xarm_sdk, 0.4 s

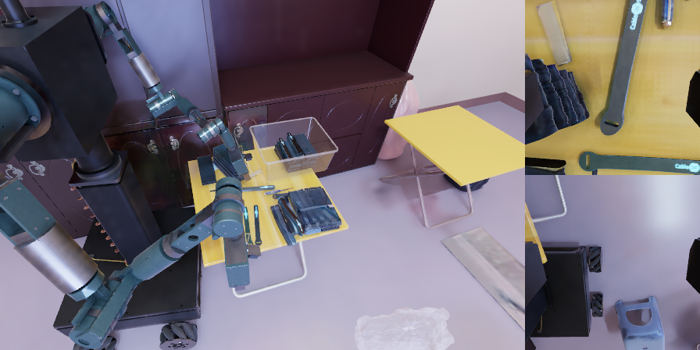R 426 -414 295, 0 -1 -100, 2 -100 1, 80. L 485 119 125, 29 14 -95, 16 -98 -10, 80. Camera 439 -738 920, 10 71 -69, 99 -14 0
right.set_servo_cartesian([425.6, -414.4, 294.9, 179.7, 0.2, 1.3])
right.set_gripper_position(850)
left.set_servo_cartesian([484.8, 119.2, 125.5, -174.0, -17.9, 7.5])
left.set_gripper_position(850)

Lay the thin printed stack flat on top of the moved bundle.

right.set_servo_cartesian([425.8, -414.5, 294.8, 179.7, 0.2, 1.3])
left.set_servo_cartesian([522.4, 110.5, 91.1, -174.6, -16.2, -5.0])
